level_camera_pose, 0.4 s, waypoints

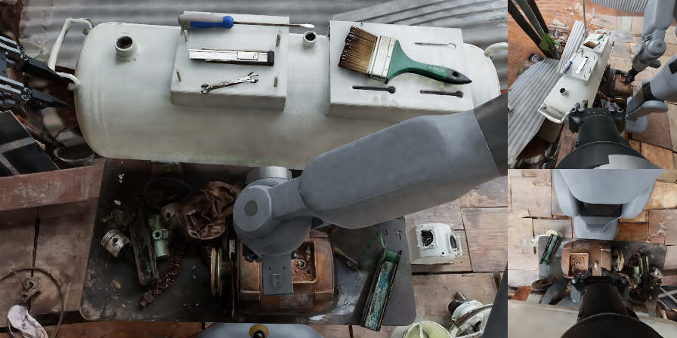R 27 793 144, 0 100 0, -100 0 -4, 24. L -280 512 334, 56 81 16, 28 0 -96, 42. Camera 1013, 0 92 38, 100 0 0
R507698286500600500400500496024 L430628333556581516528500404042

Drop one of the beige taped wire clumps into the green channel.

R506704286499600500400499496021 L430628333556581516527500404043
